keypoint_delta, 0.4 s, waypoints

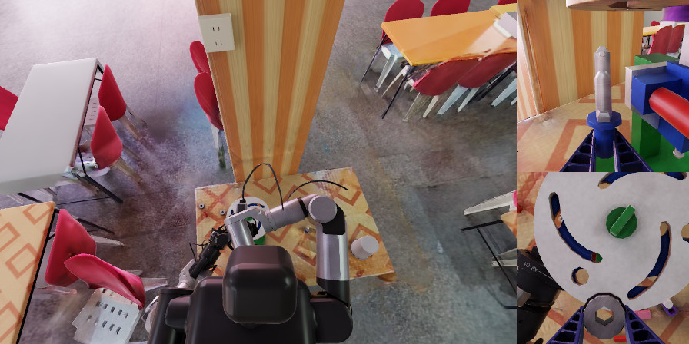R -84 997 262, -5 94 35, 100 6 -1, 32. L -157 1187 354, 53 -5 85, 85 0 -53, 16. Camera 1314, -2 88 48, 100 2 0

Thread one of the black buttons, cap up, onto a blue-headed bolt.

R493496512519498503454495509 L514497498480477511506476494
